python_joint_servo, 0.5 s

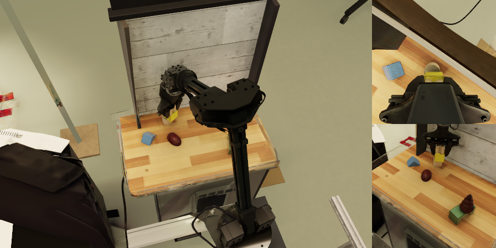R joints 11 22 10 8 50 -28, 367 78 63, 12 9 -99, 56 -83 -1, 28. Camera -142 156 744, 55 -13 -83, -23 -97 0
arm.servo_j([0.199, 0.386, 0.170, 0.136, 0.878, -0.492])
arm.gripper.move(0.028)

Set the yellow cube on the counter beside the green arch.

arm.servo_j([0.200, 0.330, 0.164, 0.127, 0.896, -0.484])
arm.gripper.move(0.021)
